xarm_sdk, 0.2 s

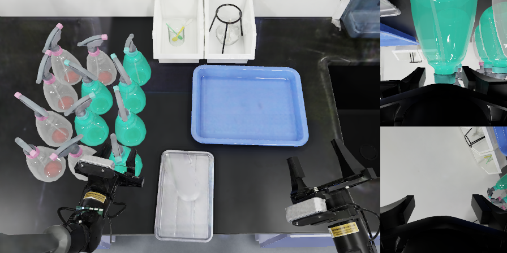R 221 -242 291, 97 23 4, -10 55 -83, 86. L 290 173 133, 93 -20 -29, 22 98 2, 56. Camera 5 5 860, 44 -1 -90, 0 -100 1
right.set_servo_cartesian([220.8, -242.5, 290.6, -87.2, 34.2, -75.1])
right.set_gripper_position(850)
left.set_servo_cartesian([289.9, 172.8, 132.6, 176.7, 73.1, 164.2])
left.set_gripper_position(550)

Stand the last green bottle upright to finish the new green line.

right.set_servo_cartesian([220.8, -242.5, 290.6, -87.2, 34.2, -75.2])
left.set_servo_cartesian([289.0, 175.8, 131.9, 177.0, 72.7, 165.0])
left.set_gripper_position(631)
